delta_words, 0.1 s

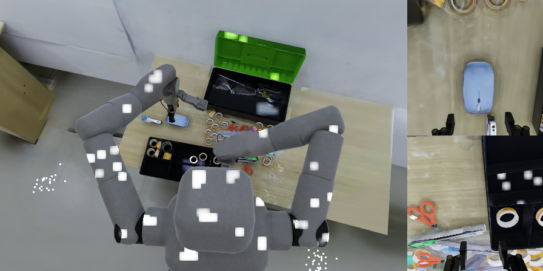R 86 1136 299, 6 98 18, -96 1 29, 43. L -147 1111 506, 0 100 1, -20 1 -98, 69. Camera 1211, -1 94 33, 100 2 0

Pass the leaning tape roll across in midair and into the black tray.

R right 28 up 1 near 3 tipaway 2 cw 1 open 1 L right 0 open 1
